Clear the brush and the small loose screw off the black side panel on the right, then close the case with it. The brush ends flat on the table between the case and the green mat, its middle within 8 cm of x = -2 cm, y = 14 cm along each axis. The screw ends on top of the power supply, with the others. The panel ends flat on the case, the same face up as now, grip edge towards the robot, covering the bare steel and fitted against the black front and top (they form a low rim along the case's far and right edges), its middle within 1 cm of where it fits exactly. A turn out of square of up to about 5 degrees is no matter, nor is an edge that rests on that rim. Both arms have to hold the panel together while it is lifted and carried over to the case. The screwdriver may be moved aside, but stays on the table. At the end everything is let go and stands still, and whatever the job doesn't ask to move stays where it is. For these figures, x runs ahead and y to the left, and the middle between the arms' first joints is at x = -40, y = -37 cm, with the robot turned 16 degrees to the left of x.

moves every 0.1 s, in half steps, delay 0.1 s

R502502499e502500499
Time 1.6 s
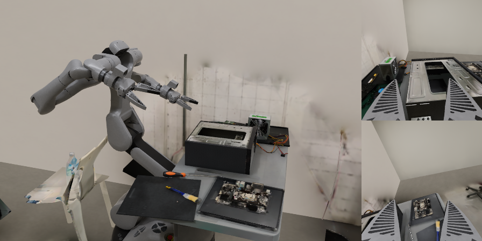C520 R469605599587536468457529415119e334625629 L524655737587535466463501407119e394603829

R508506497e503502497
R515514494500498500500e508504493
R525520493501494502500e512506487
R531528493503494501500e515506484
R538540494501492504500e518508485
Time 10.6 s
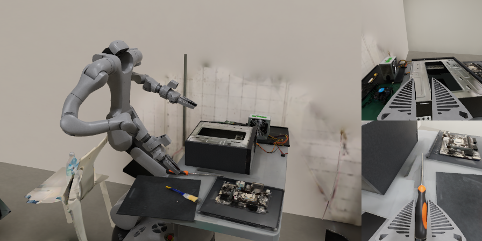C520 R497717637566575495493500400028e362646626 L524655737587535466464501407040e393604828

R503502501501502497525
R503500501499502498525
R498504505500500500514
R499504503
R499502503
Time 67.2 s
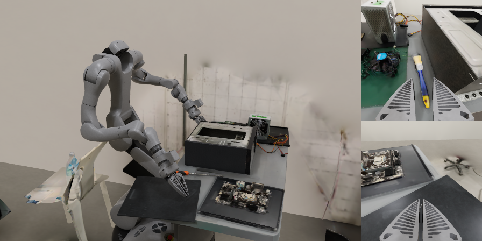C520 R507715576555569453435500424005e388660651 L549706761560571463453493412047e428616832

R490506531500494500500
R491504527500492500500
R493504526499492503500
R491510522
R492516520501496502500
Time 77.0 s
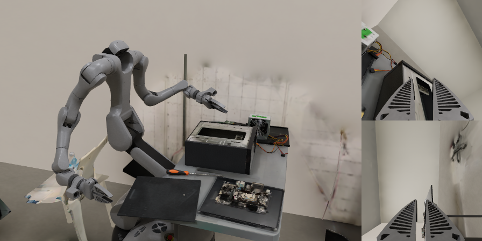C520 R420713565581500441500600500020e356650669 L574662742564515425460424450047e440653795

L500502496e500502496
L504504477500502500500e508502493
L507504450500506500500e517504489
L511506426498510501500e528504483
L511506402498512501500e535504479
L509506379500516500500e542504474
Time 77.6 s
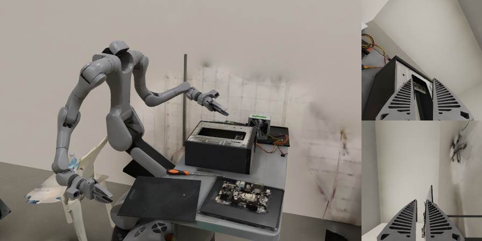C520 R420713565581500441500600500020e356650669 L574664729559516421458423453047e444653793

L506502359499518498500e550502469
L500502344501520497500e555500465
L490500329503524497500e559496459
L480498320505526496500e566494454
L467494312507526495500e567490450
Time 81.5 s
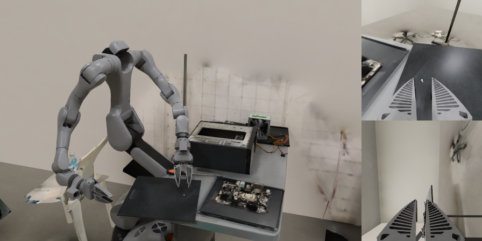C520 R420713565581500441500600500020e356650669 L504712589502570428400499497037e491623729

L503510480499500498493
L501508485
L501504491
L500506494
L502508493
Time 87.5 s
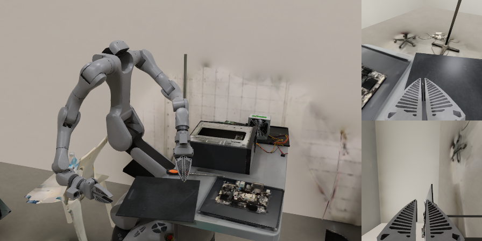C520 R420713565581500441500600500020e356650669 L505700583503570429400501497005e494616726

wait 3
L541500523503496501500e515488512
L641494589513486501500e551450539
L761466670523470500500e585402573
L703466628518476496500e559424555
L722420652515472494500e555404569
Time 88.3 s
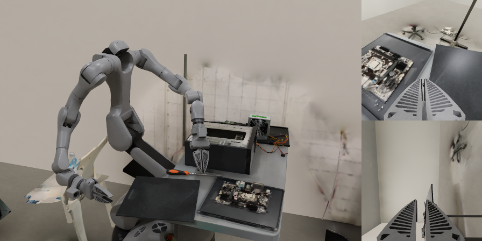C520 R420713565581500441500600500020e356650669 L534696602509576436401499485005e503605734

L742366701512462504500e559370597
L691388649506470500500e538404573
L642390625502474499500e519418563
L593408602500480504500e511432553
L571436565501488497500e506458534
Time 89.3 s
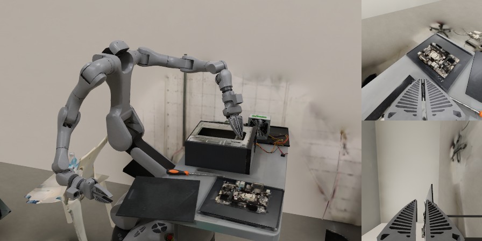C520 R420713565581500441500600500020e356650669 L580666641523580444409498460005e514580753

L501502504
hold
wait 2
L514504514500496500500e501500508
L548512555499490498500e501494527
L593522613499482498500e503486550
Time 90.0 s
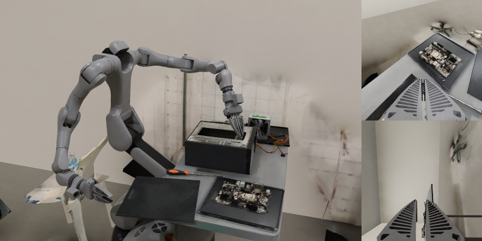C520 R420713565581500441500600500020e356650669 L583668645524580445409499458005e514579755

L636520672499472496500e501478572
L660514725495462493500e495474591
L666504771493454492500e488472607
L606490678493470494500e489482568
L595484693491468493500e483482570
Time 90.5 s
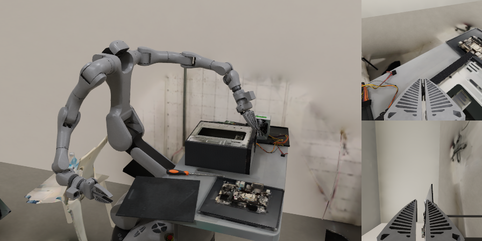C520 R420713565581500441500600500020e356650669 L614674693541579454424502436005e513575773

L597490756488458492500e473484589
L575484698495468491500e479488565
L555478684492470490500e475490560
L545484714488466490500e470494569
L539482727492464490500e467496567
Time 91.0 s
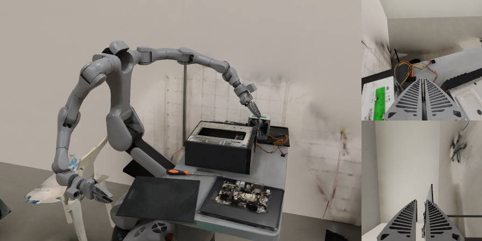C520 R420713565581500441500600500020e356650669 L631674744557573463444501417005e508573789

L521478639493478492500e477496542
L507488555496490495500e489498517
L506490511
L504490494
L502496495
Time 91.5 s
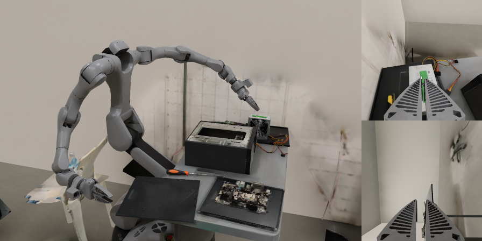C520 R420713565581500441500600500020e356650669 L635672769565570469456501410005e504572797

L500498496
L500498496
hold
hold
hold
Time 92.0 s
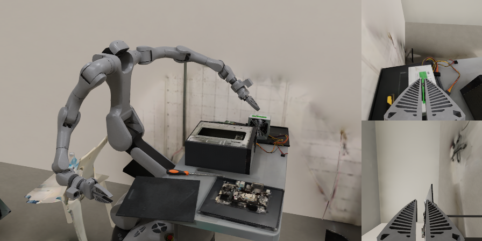C520 R420713565581500441500600500020e356650669 L635672769565569469456501410005e504572797

hold
L508510497
L514522493
L516530490
L516530490
L508526493
L502522495
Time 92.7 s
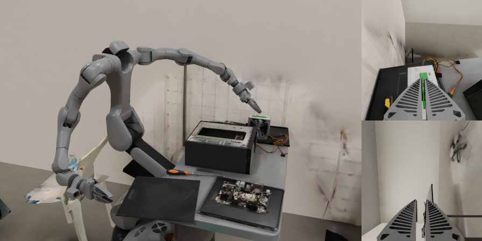C520 R420713565581500441500600500020e356650669 L638676768565569469456501410005e507576791

L499516498
L500512500
L499508498
L499506498
L499504498
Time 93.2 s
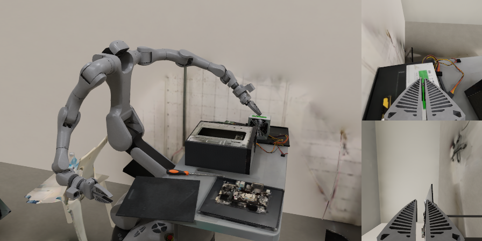C520 R420713565581500441500600500020e356650669 L638680767565569469456501410005e508578789

L502504499
L502502499498500501514
L499500498498502501513
L500500500500500500508
hold
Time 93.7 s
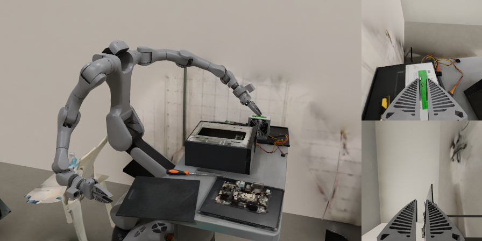C520 R420713565581500441500600500020e356650669 L638680767565569468456500410017e508578789

hold
hold
L496480501
L494460502
L490444508500500500527
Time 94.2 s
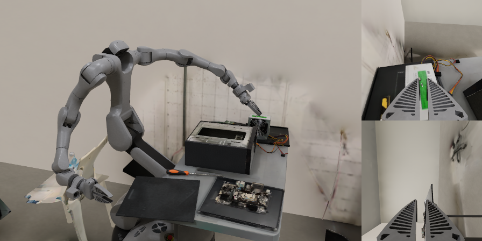C520 R420713565581500441500600500020e356650669 L638678767565569468456500410017e507577790

L484438514502500499527
L490460512502500499514
L496484508
L498502505
L497504503
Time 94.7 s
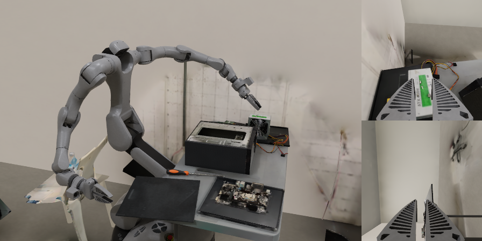C520 R420713565581500441500600500020e356650669 L636668768565569468456499410043e504571797

L499504503
L499504503
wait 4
L493502492497498503500e499498503
L471502462487494511500e490496514
L438496418476490522500e481494530
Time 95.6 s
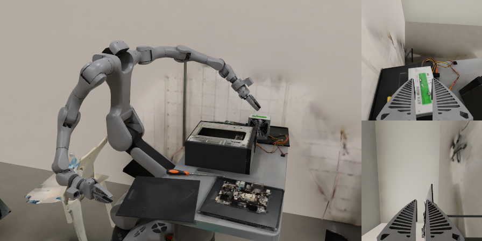C520 R420713565581500441500600500020e356650669 L634669767564570468457498410043e503570798

L398496391473494531500e471492543
L361486378476502534500e464492547
L341470382483508534500e459490549
L342458401490514529500e461492544
L361462430496518523500e466494534
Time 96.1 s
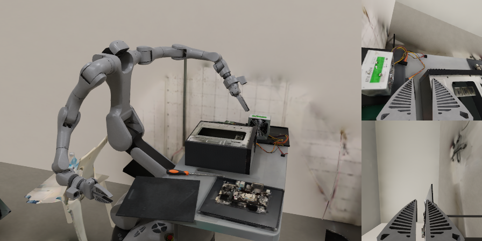C520 R420713565581500441500600500020e356650669 L606662738545577454462471412043e496568807

L405480462499514513500e478496521
L458494485500506506500e489498510
L489496493
L495498493
L497500497
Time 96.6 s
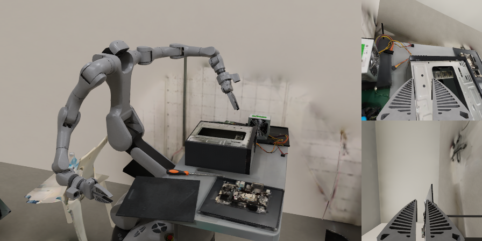C520 R420713565581500441500600500020e356650669 L590658732535580451458467416043e492567811

L496498495
L498498494
L499498496
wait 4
L492504484500502500500e498504501
L467516444498508501500e504512499
L428536390495518504500e510524492
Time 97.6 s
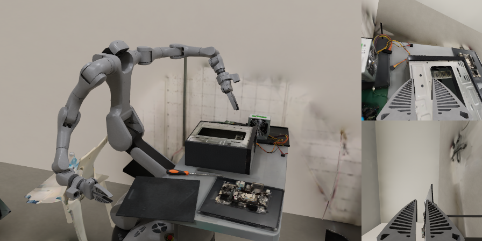C520 R420713565581500441500600500020e356650669 L589658728535579450457466416043e492568811

L384550347492526507500e517538487
L338558321489530510500e518550485
L295560313487530516500e516560486
L262548321484530521500e512566487
L241532342483530523500e508572488
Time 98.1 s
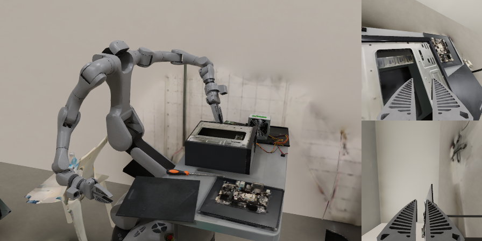C520 R420713565581500441500600500020e356650669 L552667687516575436443454432043e495578808

L240514372482526526500e501572491
L254500405484522525500e496568495
L289488435487516522500e492558496
L338484460490512519500e493546498
L401490479496508512500e495530498
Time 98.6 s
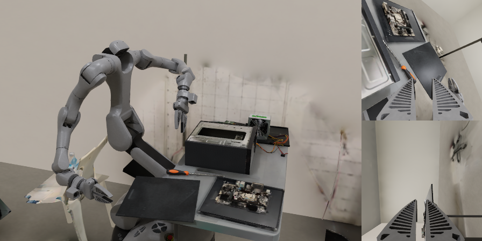C520 R420713565581500441500600500020e356650669 L495665661489565425442435451043e495593806

L459498492500502504500e499514498
L490498497
hold
hold
hold
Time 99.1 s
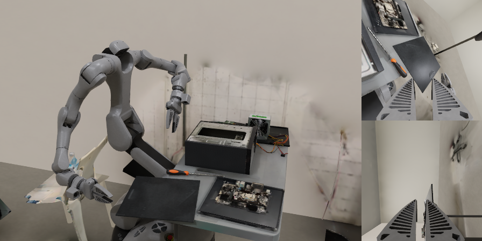C520 R420713565581500441500600500020e356650669 L487664659485564425443432453043e495599805

hold
L496524484498496507500e503522490
L482590445494484525500e504578464
L448678411491472544500e490642433
L385740402493468551500e457684413
L320750417498472548500e422690409
L292702438498480535500e403658421
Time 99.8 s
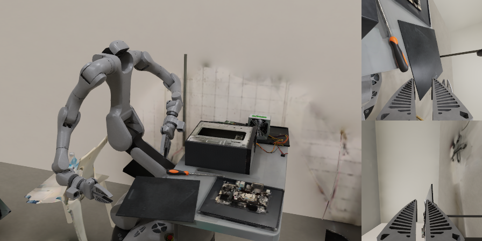C520 R420713565581500441500600500020e356650669 L472702643483556419474418448043e491623794

L339618463497488520500e419600449
L427542482497494510500e462542478
L486508492
L504502499
hold
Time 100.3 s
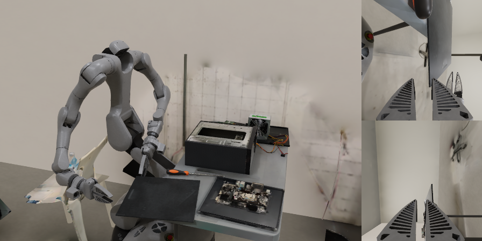C520 R420713565581500441500600500020e356650668 L446723636482553417489415448043e478642784

hold
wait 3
R506506493500500500516 L498500494500502500507
R511514490500500500516 L498500488500502500507
R514518486498500501509 L494498485
R516520486 L493500486
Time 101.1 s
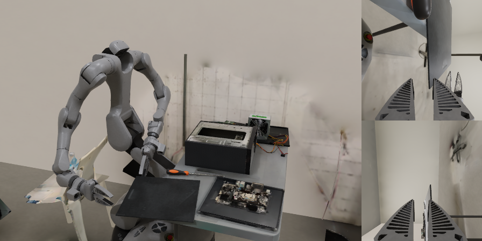C520 R421715564581500441500600500035e357651667 L447724635482553417489415449049e478643783

R518518485 L494500485
R519518487 L496500484
R518518485 L496500484
R518516485 L496502484
R520514484 L496502484
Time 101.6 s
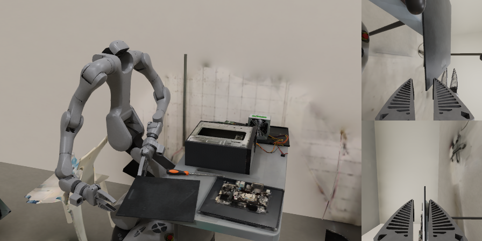C520 R424720561581500441500600500036e362654661 L446724631482553417489415449049e478644779

R520512484 L497500486
R513506489 L497500492
R514502491500500500495 L497500492
R516502490500500500495 L498502490
R516500490 L498502490
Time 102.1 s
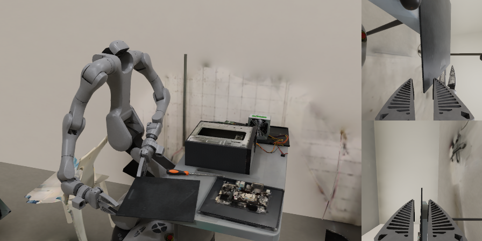C520 R428721558581500441500600500032e366655657 L445724628482553417489415449049e478645777

R514500491 L499500492
R513500489 L497500492
R513500489 L499500492
R511500490 L500502494
R510500492 L500502494
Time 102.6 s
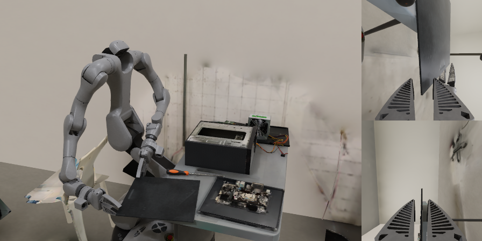C520 R431722556581500441501600500031e367656656 L445723626482553417489415449049e478645775

R508500493 L498502494
R507498491 L499500496
R507498491 L499500496
R506500493
R506500493 L499502496
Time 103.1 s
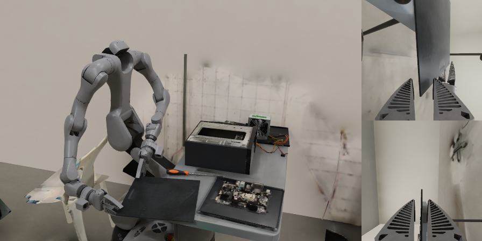C520 R433721555581500441500600500031e368656655 L444723625482553417489415449049e478646774

R504500494
R504500494 L501502497
R504500494 L501502497
R504500494
R504500494 L499500498
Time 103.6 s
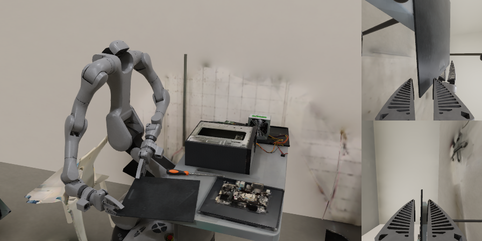C520 R434721554581500441500600500031e369657655 L444724624482553417489415449049e477646773

R504500494 L499502498
R502502495 L499500496
R502502495
R504500494 L499500496
R504500494
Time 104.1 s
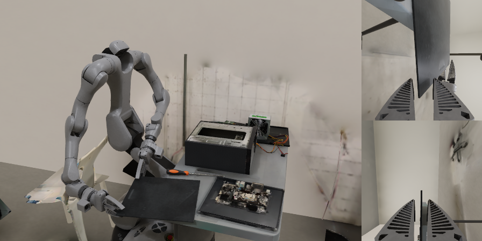C520 R435722553581500441500600500031e370657654 L444724623482553417489415449049e477646772

R504500494 L499500498
R505500496 L499502498
R503500497500500500469 L499502498500498500460
R501498497500500500469 L499500498500498500460
R501500497500500500490 L497500499500500500470
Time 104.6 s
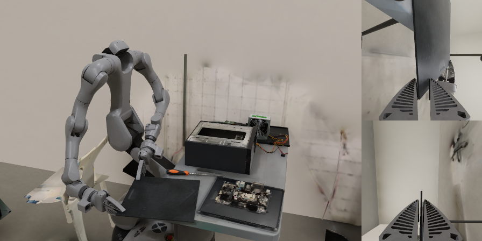C520 R436722552581500441500600500008e370657654 L444724623482553417489415448029e477646772

R500498500500500500495 L498500501502500499473
R500498500500500500495 L498500501502500499473
R500498500500500500495 L498502501500502500473
hold
hold
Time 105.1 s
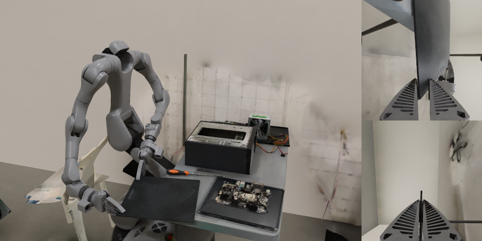C520 R436722552581500441500600500005e370657654 L444723623482553417489415448027e477646772

hold
hold
R501488502 L499490503
R501476502 L499478503
R501468502 L497472503
R501468502 L497470503
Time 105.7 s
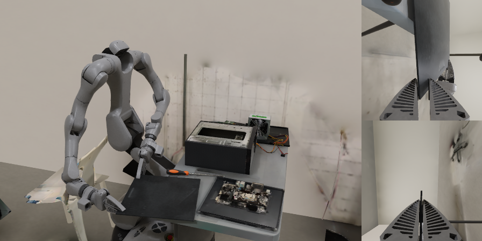C520 R436719552581501441500600500005e368656657 L445721623482553417489415449027e478646773

R500468504 L497470503
R499474503 L495478504
R500476504 L498478505
R502472506 L498474505
R502468506 L498472505
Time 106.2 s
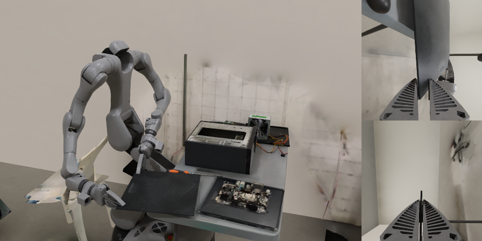C520 R436712553581501441499600500005e364655662 L445714623482553417488415449027e479645775

R502468506 L498472507498500501490
R502468506 L500470506
R502476506 L500478504
R502476506 L500478506495500504490
R505472509 L502474510491500503490
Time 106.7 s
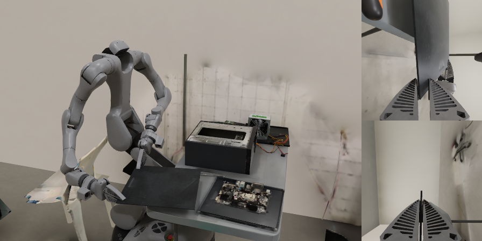C520 R437706554581501441499600500005e361653667 L445707624482551416488414450027e480643778

R503470509 L502472510489500504490
R503472509 L502472510489500504475
R503470509 L502472510489500504476
R503476508 L499478509492500503477
R502478510 L500478511491500503478
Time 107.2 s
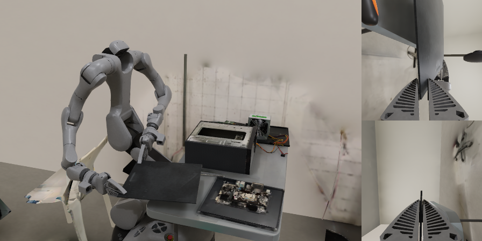C520 R438699555581500441500600500005e359651672 L447700626481543412491410458022e480641783

R504476511 L503474514487502505478
R505474513 L506474515487502505480
R505474513e479484518 L506476515489500504481
R505474513e475482518 L506478515488500502482
R503480509 L504482511491500503483
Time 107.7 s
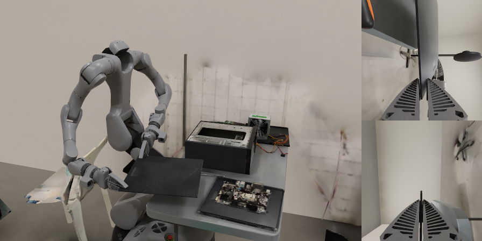C520 R440693558581500441500600501005e356649677 L448694629480532408493405468017e480639788

R505482513498500501507 L505484513490500502484
R508482516 L509482518488500502490
R509482518500496500500e476482509 L511482519488502502490
R509482518e469480503 L509482520490502502490
R509480518 L509482520490500502490
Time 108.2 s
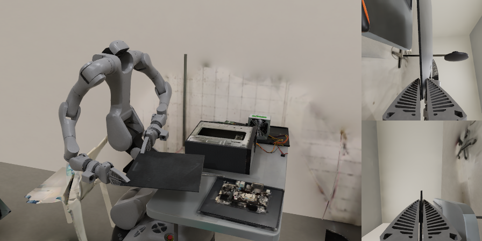C520 R442688562581499442501600500006e353646680 L450688632479522405495402479013e480637792

R507484512 L507486514492500503490
R506486515500494500500 L508488516494502502490
R509486520500490500500e469486486 L511486519492502503490
R512484521500488500500e468484482 L514486520492500503490
R512482521501488502500 L514486520492500503490
